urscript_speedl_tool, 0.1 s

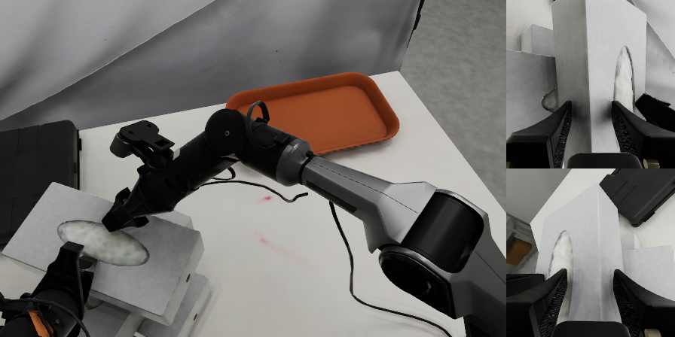R -193 529 301, -78 61 -16, 29 57 77, 50. L -234 538 203, 0 67 74, 30 -71 64, 43. Camera 733, 0 81 59, 100 0 0

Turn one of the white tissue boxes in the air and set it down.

speedl(in_tool([0.064, -0.054, -0.079, -0.02, 0.01, 0.02]), a=5) # right
rq_move(130) # right
speedl(in_tool([0.020, 0.091, -0.066, 0.04, 0.07, 0.01]), a=5) # left
rq_move(146) # left
